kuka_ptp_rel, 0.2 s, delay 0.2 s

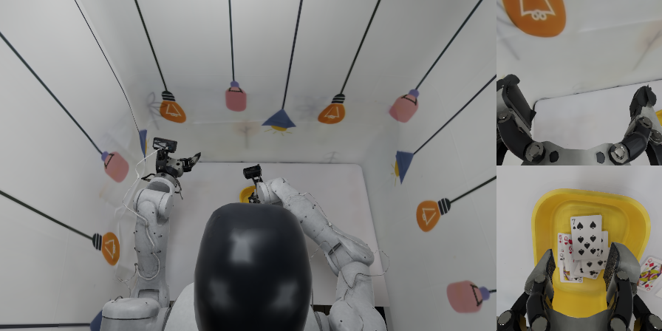R joints -35 -70 30 -83 -40 30 75, 478 -44 92, 27 20 -94, 36 -93 -9, 65. L joints 72 -83 -92 -117 76 -6 -54, 557 236 335, 94 -16 -29, -17 -99 -1, 120. Camera 26 -8 1228, 47 1 -88, 3 -100 1

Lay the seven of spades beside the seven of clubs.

R: PTP_REL {A1 -3.55, A2 0.43, A3 -0.20, A4 2.22, A5 -0.16, A6 -3.47, A7 -6.71}
R: GRIP(63.6)
